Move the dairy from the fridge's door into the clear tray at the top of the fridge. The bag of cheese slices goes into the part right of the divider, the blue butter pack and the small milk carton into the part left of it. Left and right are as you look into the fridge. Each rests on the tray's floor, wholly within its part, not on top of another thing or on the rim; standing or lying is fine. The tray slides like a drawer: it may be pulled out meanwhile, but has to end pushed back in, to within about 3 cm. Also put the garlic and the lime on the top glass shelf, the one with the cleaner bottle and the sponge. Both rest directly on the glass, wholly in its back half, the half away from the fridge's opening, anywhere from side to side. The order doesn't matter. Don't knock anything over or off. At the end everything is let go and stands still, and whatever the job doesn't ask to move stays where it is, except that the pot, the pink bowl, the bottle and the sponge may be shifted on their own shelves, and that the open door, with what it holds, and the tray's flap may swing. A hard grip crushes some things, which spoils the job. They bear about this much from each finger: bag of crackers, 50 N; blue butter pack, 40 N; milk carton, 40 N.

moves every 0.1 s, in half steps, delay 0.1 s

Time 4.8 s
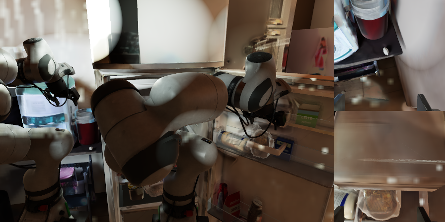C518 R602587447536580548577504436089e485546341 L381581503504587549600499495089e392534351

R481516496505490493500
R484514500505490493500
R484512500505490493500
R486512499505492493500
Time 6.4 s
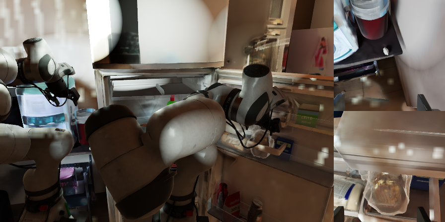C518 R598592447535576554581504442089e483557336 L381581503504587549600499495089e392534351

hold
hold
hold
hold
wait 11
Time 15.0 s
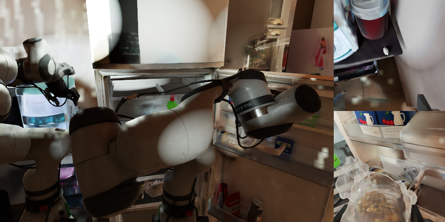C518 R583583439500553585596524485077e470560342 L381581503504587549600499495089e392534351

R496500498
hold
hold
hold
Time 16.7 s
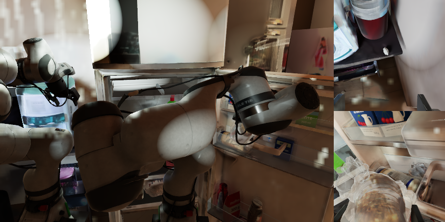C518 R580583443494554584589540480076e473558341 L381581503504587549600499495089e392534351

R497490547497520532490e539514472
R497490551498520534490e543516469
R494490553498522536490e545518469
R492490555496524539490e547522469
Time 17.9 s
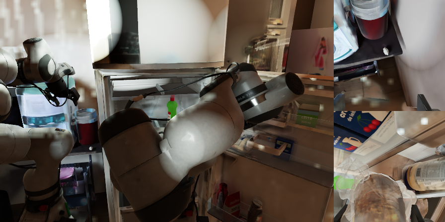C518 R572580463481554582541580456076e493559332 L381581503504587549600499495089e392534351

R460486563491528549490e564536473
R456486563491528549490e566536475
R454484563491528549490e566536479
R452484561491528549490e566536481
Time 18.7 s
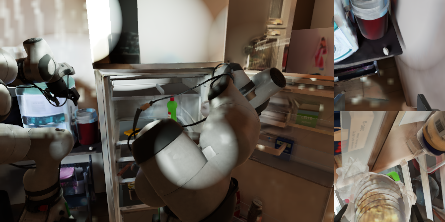C518 R558576479470552580482579441076e512562328 L381581503504587549600499495089e392534351

R441482551487526550490e567534491
R441482547487524548490e566534493
R440480545487524548490e566534497
R440480543489522545490e564534497
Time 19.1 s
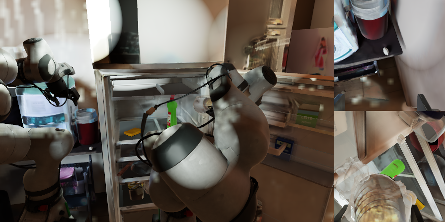C518 R550574485465551578458566438076e521563328 L381581503504587549600499495089e392534351

R442480540489522545490e562534499
R442480536489520543490e559534502
R443480532488520541490e557532502
R443480530488518539490e555532502
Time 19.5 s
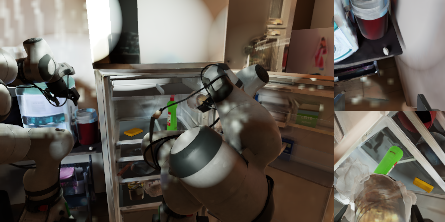C518 R543572490459550577440549437076e529564329 L381581503504587549600499495089e392534351

R445482528490518537490e551532503
R448482526490518535490e549532505
R450482521491516533490e545532503
R454482519491514531490e541530504
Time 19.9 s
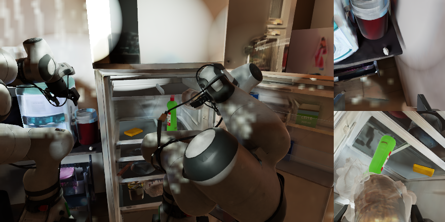C518 R537571493456549575430534437076e535565330 L381581503504587549600499495089e392534351

R458484517493514529490e537530504
R461484516495512525490e535528504
R465486514496512521490e530528503
R469486511498510516490e526528503
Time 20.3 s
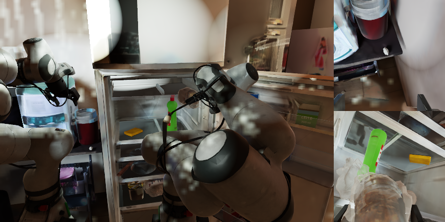C518 R532569495452547574424520438076e539566331 L381581503504587549600499495089e392534351

R473488511499510514490e522526502
R479488508501508510490e518526500
R483490508503508508490e514524499
R487490505503506506490
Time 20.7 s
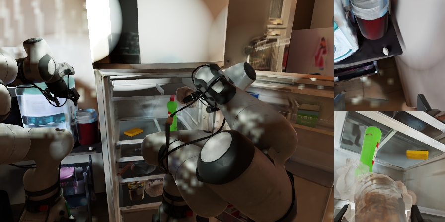C518 R530569495451547574422514439076e541567332 L381581503504587549600499495089e392534351

R488492505504506504490
R488492505504506502490
R488492505504506502490
R486492503504504504490
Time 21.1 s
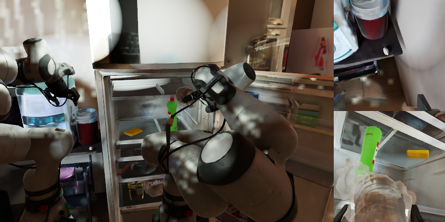C518 R530568496452546574421514440076e541567332 L381581503504587549600499495089e392534351

R490494503
R494496501
hold
hold
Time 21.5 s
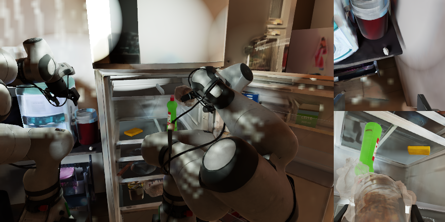C518 R528567496452544576420514442076e542570332 L381581503504587549600499495089e392534351

R504504502
R504504502
R504504502
R504504502
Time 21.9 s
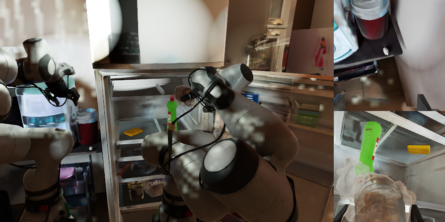C518 R528567496452544576420513442076e542570331 L381581503504587549600499495089e392534351

R504504502
R504502502
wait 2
R507498531494508499490
R513494561490516497490
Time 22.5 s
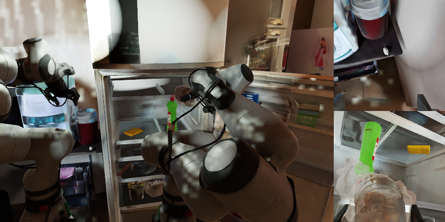C518 R528567496452544576420513442076e543569332 L381581503504587549600499495089e392534351

R513494569488518497490
R513496581484520498490
R517496587482522500490
R517492587484522502490
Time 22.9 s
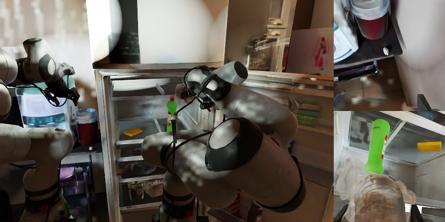C518 R529566504458545579415511449076e546559337 L381581503504587549600499495089e392534351

R515490585486522503490
R509488582491522507490
R504488580493522511490
R500488576500520516490
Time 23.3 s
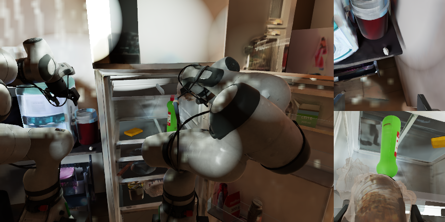C518 R531565515466547581410507458076e549545346 L381581503504587549600499495089e392534351

R496488573502520520490
R491488569506516521490
R487490568509512523490
R483494566509508523490
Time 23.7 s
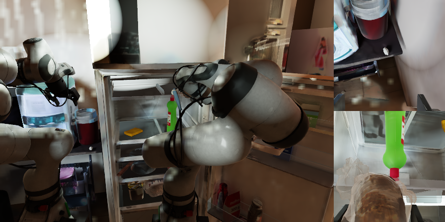C518 R529563526469540586406499467076e554536356 L381581503504587549600499495089e392534351

R479496565508504521490
R477498563508502519490
R472508559504500518490
R466514560503498514490
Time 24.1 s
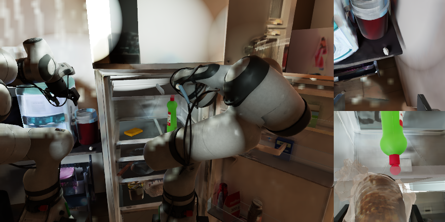C518 R527561533468531589405493468075e561534366 L381581503504587549600499495089e392534351

R462518560503498512490
R460520559505498510490
R462518556507498507490
R465516552507498505490
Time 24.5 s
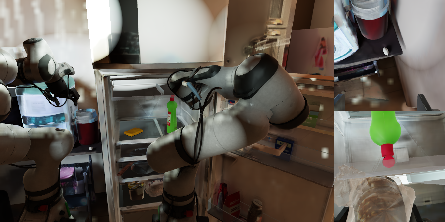C518 R522560540465523591406487467074e569535378 L381581503504587549600499495089e392534351

R469516548507498505490
R483506534506500501490
R492508523
R499508512
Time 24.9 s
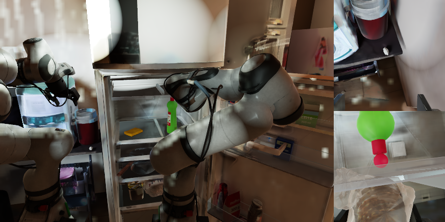C518 R517562546464517592407485466073e575536389 L381581503504587549600499495089e392534351

R503508506
R503506506498498496516
R503506506498498496516
R503506506498498496516
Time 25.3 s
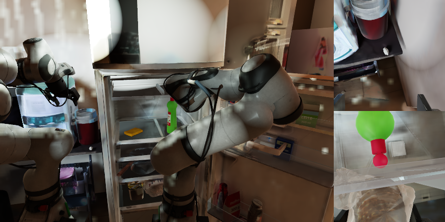C518 R517562547464517592407486466079e575536391 L381581503504587549600499495089e392534351

R501506506498498498510
R498504504
R496502502
R496500502
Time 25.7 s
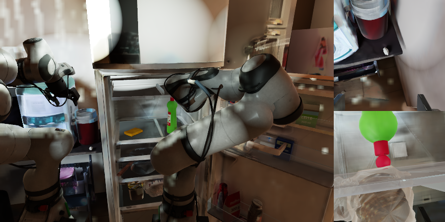C518 R517563547464518591407486466089e575536391 L381581503504587549600499495089e392534351

hold
hold
hold
hold
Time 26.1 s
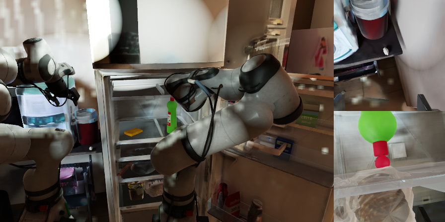C518 R517563547464519591407486466089e575536390 L381581503504587549600499495089e392534351

hold
R508498479497498494500
R518498460495496488500
R531500432490494481500
R541504411488492477500
R535508414490492481500
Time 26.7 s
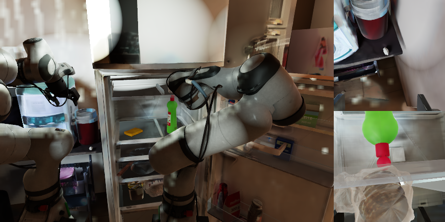C518 R519562544462524589407490463089e572535383 L381581503504587549600499495089e392534351

R528512404490488479500
R517516400489484475500
R511514398491482475500
R508514390493482469500
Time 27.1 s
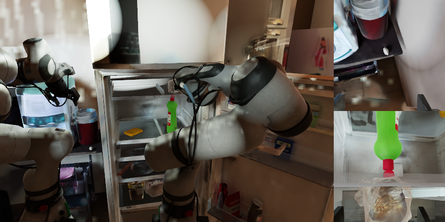C518 R525564531460538584409499458089e562537364 L381581503504587549600499495089e392534351

R504514387492480467500
R500512403495482470500
R496512402495480468500
R491514398494478464500
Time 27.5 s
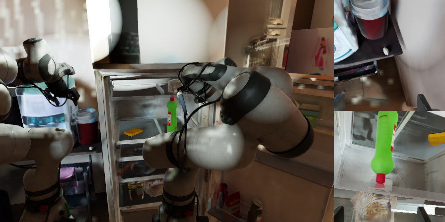C518 R527565519459547578414509449089e555543352 L381581503504587549600499495089e392534351

R491512416497484470500
R493510416497486468500
R492514420497486468500
R492516422497486468500
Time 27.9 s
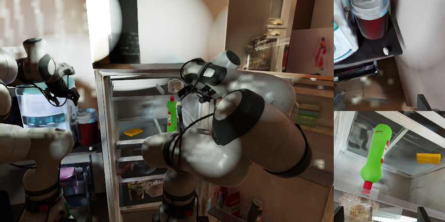C518 R525566508459556572423520440089e550549343 L381581503504587549600499495089e392534351

R496514442500492478500
R499514450500494480500
R499516456500494482500
R500516458498496482500
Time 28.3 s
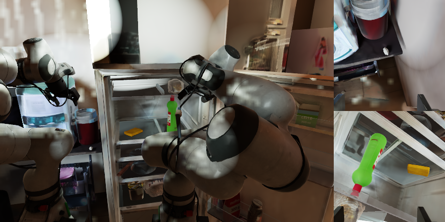C518 R524566500460562568430528434089e546555338 L381581503504587549600499495089e392534351

R500516462498496482500
R502514466498498484500
R505514467500500484500
R507514469501500486500
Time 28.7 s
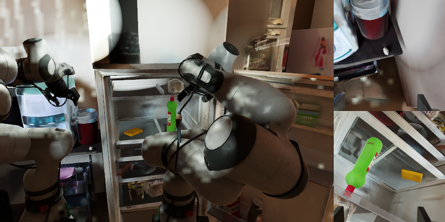C518 R523566495462565566435531431089e545558337 L381581503504587549600499495089e392534351

R507514471501500486500e465524478
R507516475499500488500e466518480
R508516481499502490500
R504514485499504494500
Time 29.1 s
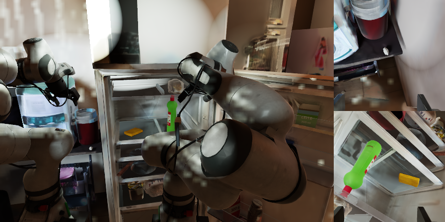C518 R523566493464567565438534430089e544559335 L381581503504587549600499495089e392534351

R503514490
R501514490
R501514492
R501514492
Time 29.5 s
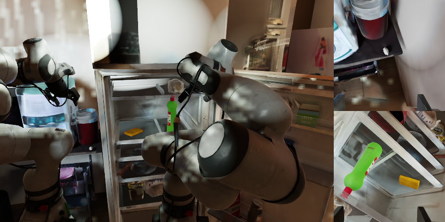C518 R524567492465568565438535430089e542559335 L381581503504587549600499495089e392534351

R501512492
R501508494
R500502496
hold
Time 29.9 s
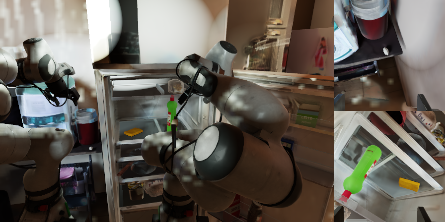C518 R524568491466568565437535431089e540560334 L381581503504587549600499495089e392534351

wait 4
R500500502e504496502
R504500502502498498500e500496502
R512500503504496496500e498498500
R520502502505494491500e492498499
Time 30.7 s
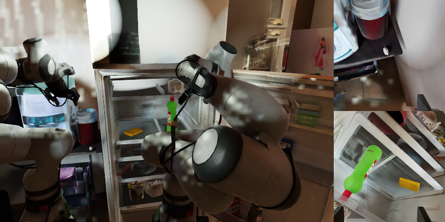C518 R524568491466568566438536431089e540561333 L381581503504587549600499495089e392534351

R532504501507494489500e485498496
R544506499508494485500e479498494
R554508498510492481500e475498493
R562510497512490479500e471498491
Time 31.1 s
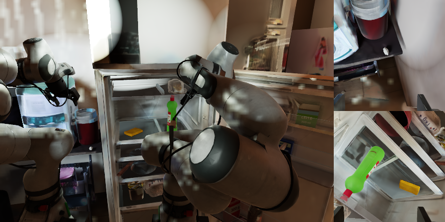C518 R527569491468567567443543430089e537561332 L381581503504587549600499495089e392534351

R570512497513488474500e469498491
R576514496515488470500e465498492
R582514493515488468500e463498492
R588516491514488464500e459498492
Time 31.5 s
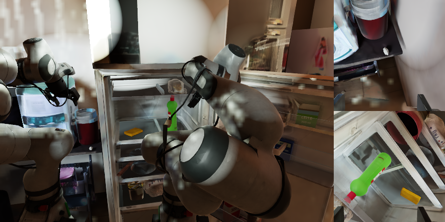C518 R535570489470566569453552429089e533562331 L381581503504587549600499495089e392534351

R593518488516486462500e457498493
R597518484516486458500e455498493
R601520481515484456500e453498493
R602520477515484454500e449496495
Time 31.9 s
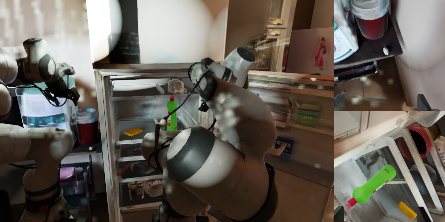C518 R547573486477566572472566430089e525563329 L381581503504587549600499495089e392534351

R604520473515484452500e447496496
R605522469515484450500e445496498
R607524463512484446500e443496498
R606526459510484447500e444494500
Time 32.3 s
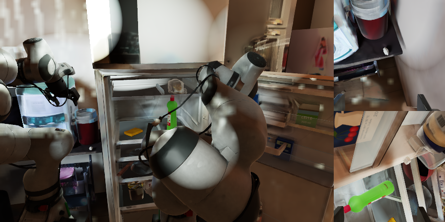C518 R560575481484564575495575435089e517564328 L381581503504587549600499495089e392534351

R604528455510484445500e444494502
R603528451508484445500e442494504
R601530445506484443500e442492506
R598532441504484443500e443492508
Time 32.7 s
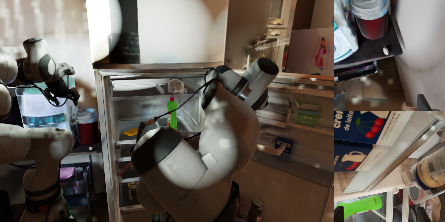C518 R571577474492563578518577439089e509565328 L381581503504587549600499495089e392534351

R594534438502484443500e443492510
R592536436500484444500e445490512
R587536432498486444500e445490514
R585536431496486444500e447490514
